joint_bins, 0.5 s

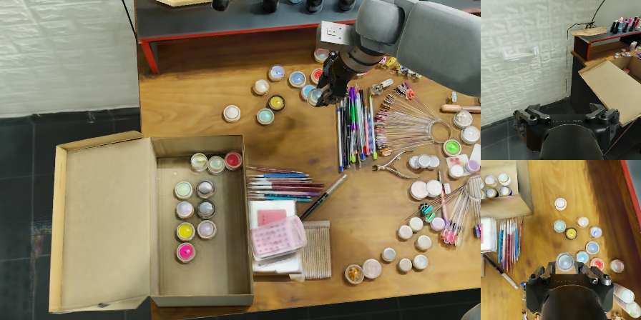R joints -133 -65 60 75 76 -20 -43, 568 -189 107, 6 24 -97, 96 -27 -1, 38. L joints 135 -41 -113 -91 -39 22 75, 296 595 266, 72 -37 -59, -46 -89 -1, 102. Camera 94 63 1201, 32 -6 -95, -18 -98 0

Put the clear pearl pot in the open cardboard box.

137 126 130 143 125 126 129 77 128 128 128 128 128 128 128 255
